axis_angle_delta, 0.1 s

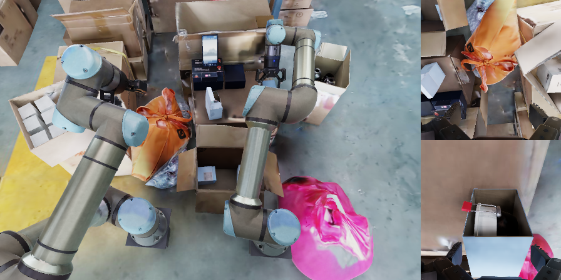R 700 -257 411, -57 -8 -82, 14 -99 0, 88. L 374 307 732, 49 0 -87, 0 100 -1, 88. Camera -178 -3 1403, 49 2 -87, 7 -100 1

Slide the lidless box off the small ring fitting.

right position: -0.2 0.1 0.0; rotation: 0.21 -0.98 0.01 2.1; gripper: 8.7
